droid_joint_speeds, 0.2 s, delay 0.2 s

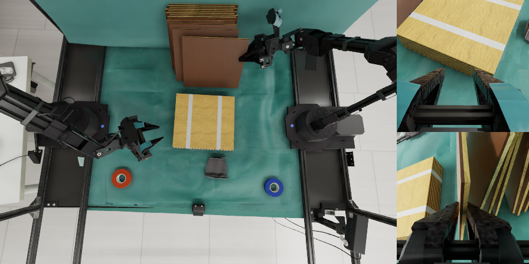R joints -67 6 40 -97 -62 77, 246 -163 134, -13 91 -40, 90 -6 -43, 7. L joints -35 -10 59 -89 -48 49, -47 146 114, 34 -79 -50, -92 -39 -2, 37. Camera -162 16 794, 17 -2 -98, 0 -100 2

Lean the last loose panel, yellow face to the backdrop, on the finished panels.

[0.00, 0.07, 0.02, 0.04, 0.02, -0.08, 1.00, 0.00, 0.00, 0.00, 0.00, 0.00, 0.00, 0.39]
